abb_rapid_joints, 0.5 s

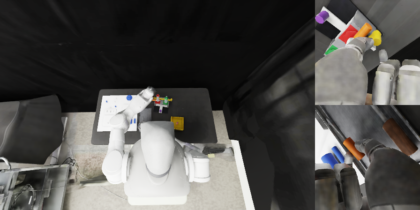R joints 28 -12 26 84 127 -3 16, 351 144 37, 74 15 -65, -1 -97 -23, 14, tips -37 -84 194, -36 -104 194, -19 -77 100, 0 -79 94, 19 -84 81. L joints 77 -11 11 49 -121 30 -8, 599 40 131, 2 9 -100, 98 -19 0, 21, tips -41 83 194, -39 111 195, -17 76 101, 2 78 95, 22 81 85. Camera 48 -4 1268, 37 0 -93, -1 -100 -1
T_ROB_R: MoveAbsJ [27.8,-12.3,25.8,83.8,126.7,-2.7,16.2], vmax, fine, tool0;
T_ROB_R: g_MoveTo 13.8;
T_ROB_R: Set_thumb [-37.4,-84.2,194.4];
T_ROB_R: Set_index [-36.1,-104.2,193.7];
T_ROB_R: Set_middle [-18.9,-76.7,99.8];
T_ROB_R: Set_ring [-0.2,-79.1,93.8];
T_ROB_R: Set_little [19.3,-84.2,81.3];
T_ROB_L: MoveAbsJ [77.4,-10.9,10.8,49.4,-121.1,29.6,-7.7], vmax, fine, tool0;
T_ROB_L: g_MoveTo 21.1;
T_ROB_L: Set_thumb [-41.3,83.2,194.4];
T_ROB_L: Set_index [-39.4,110.5,195.0];
T_ROB_L: Set_middle [-16.5,76.2,101.3];
T_ROB_L: Set_ring [1.9,78.1,94.8];
T_ROB_L: Set_little [21.6,80.9,84.9];

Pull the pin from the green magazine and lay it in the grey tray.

T_ROB_R: MoveAbsJ [27.8,-10.9,26.0,82.1,128.3,-3.1,16.5], vmax, fine, tool0;
T_ROB_R: g_MoveTo 0.0;
T_ROB_R: Set_index [-36.0,-104.1,193.7];
T_ROB_R: Set_ring [-0.2,-79.0,93.9];
T_ROB_L: g_MoveTo 22.8;
T_ROB_L: Set_index [-39.4,110.4,194.9];
